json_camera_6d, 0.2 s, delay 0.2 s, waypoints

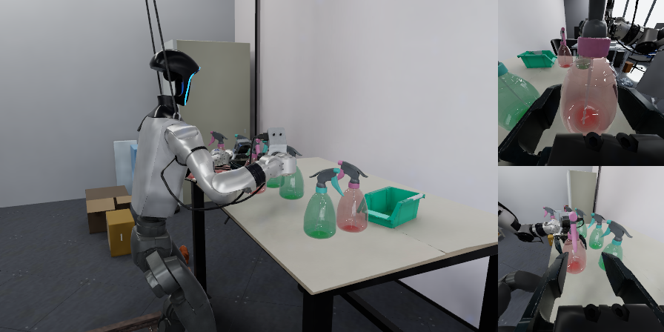R 61 -30 1163, -19 -13 97, 98 -4 19, 51. L 14 13 1279, 52 27 -81, -85 10 -51, 73. Camera 409, 0 -98 -22
{"right": {"position": [0.061, -0.030, 1.163], "rotation": [-0.018, -0.991, -0.134, 0.981, -0.044, 0.187], "gripper": 0.051}, "left": {"position": [0.014, 0.013, 1.279], "rotation": [0.061, -0.957, -0.285, -0.852, 0.099, -0.514], "gripper": 0.073}}

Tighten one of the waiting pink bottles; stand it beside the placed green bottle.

{"right": {"position": [0.053, -0.032, 1.184], "rotation": [-0.013, -0.991, -0.137, 0.955, -0.052, 0.291], "gripper": 0.052}, "left": {"position": [0.024, 0.006, 1.287], "rotation": [0.058, -0.959, -0.278, -0.870, 0.088, -0.485], "gripper": 0.033}}
